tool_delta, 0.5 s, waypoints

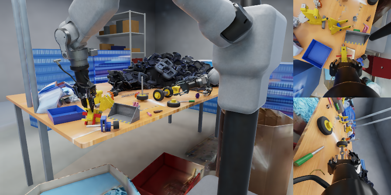R 149 242 1197, -92 35 19, -30 -93 22, 47. L -235 228 748, 9 98 15, 90 -1 -43, 28. Camera 295, 0 23 97, 100 0 0

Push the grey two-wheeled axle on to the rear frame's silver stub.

R500499537490500495501 L500500500500500500473
